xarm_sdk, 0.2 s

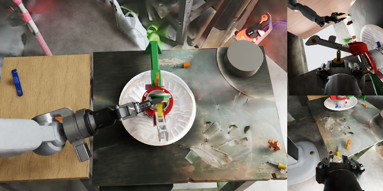R 359 -319 28, 19 58 -79, 94 -33 -1, 32. L 466 52 158, 34 -93 13, 42 3 -91, 45. Camera 92 60 959, 43 4 -90, 8 -100 0
right.set_servo_cartesian([359.4, -318.9, 27.7, -178.9, -37.6, 70.0])
right.set_gripper_position(265)
left.set_servo_cartesian([465.8, 52.0, 157.9, -81.7, 23.6, -156.3])
left.set_gripper_position(372)

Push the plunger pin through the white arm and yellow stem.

right.set_servo_cartesian([362.5, -315.0, 19.5, -178.8, -37.9, 70.9])
right.set_gripper_position(258)
left.set_servo_cartesian([466.0, 52.2, 158.0, -81.7, 23.6, -156.3])
left.set_gripper_position(0)
